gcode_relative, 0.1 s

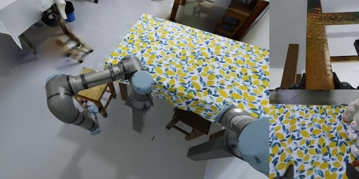R 370 -226 1163, 50 -1 -87, 2 -100 3, 87. L -57 718 287, 71 7 -70, -10 100 0, 45. Camera -374 164 1557, 44 22 -87, 45 -89 0

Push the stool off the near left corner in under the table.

T2 G91 G1 X-0.3 Y0.2 Z2.4 A0.0 B0.0 C-0.7 S4.8
